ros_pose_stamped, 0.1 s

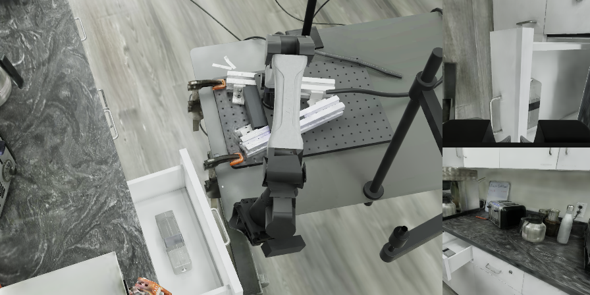R 189 360 204, 45 11 -88, 87 16 47, 12. Camera 321 874 1334, -11 -53 -84, -98 19 0
pose: {position: {x: 0.1885, y: 0.3596, z: 0.2037}, orientation: {x: 0.618, y: 0.749, z: 0.191, w: 0.146}}
gripper: {position: 0.0120}

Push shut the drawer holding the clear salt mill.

pose: {position: {x: 0.1758, y: 0.3552, z: 0.1721}, orientation: {x: 0.626, y: 0.733, z: 0.197, w: 0.178}}
gripper: {position: 0.0016}
